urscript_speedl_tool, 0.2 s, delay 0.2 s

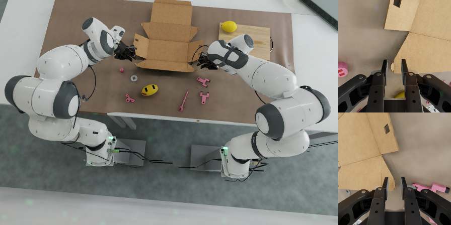R 194 1102 582, -49 87 11, 79 49 -37, 25. L -202 1098 623, 44 90 0, 89 -43 17, 25. Camera 1182, 1 97 26, 100 -1 0

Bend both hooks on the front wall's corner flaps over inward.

speedl(in_tool([-0.016, -0.001, 0.028, 0.00, 0.00, 0.00]), a=5) # right
rq_move(182) # right
speedl(in_tool([-0.016, -0.001, 0.025, 0.00, 0.00, 0.00]), a=5) # left
rq_move(182) # left
